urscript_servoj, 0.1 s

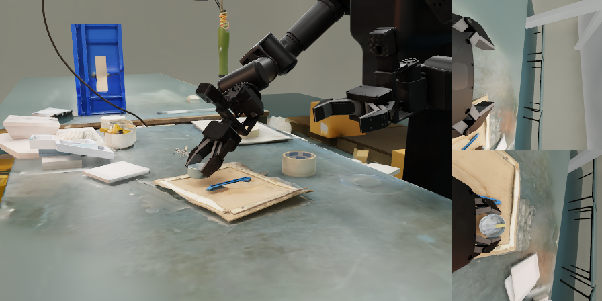R joints -51 -7 67 -68 -73 32 -42, 575 74 43, 67 22 -71, 32 -95 0, 54. L joints 27 22 23 -136 34 32 13, 429 400 201, 95 19 -25, 19 -98 1, 107. Camera 860 1074 346, -32 -91 -24, -94 33 0
servoj([-0.8883, -0.1264, 1.1652, -1.1782, -1.2727, 0.5513, -0.7255]) # right
rq_move(126) # right
servoj([0.4631, 0.3798, 0.3929, -2.3654, 0.5917, 0.5642, 0.2338]) # left
rq_move(0) # left

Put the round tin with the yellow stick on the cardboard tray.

servoj([-0.8986, -0.1199, 1.2059, -1.1505, -1.2949, 0.5134, -0.7154]) # right
rq_move(224) # right
